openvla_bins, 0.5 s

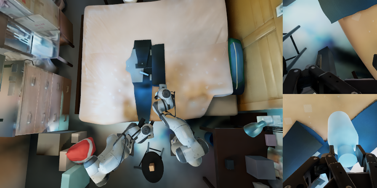R 176 0 1468, -5 1 100, -74 68 -4, 41. L 89 331 1453, 16 14 98, 50 -87 5, 87. Camera 1721, -8 -16 -98

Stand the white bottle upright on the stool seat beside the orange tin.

153 168 114 128 126 115 63 100 82 137 131 129 122 253
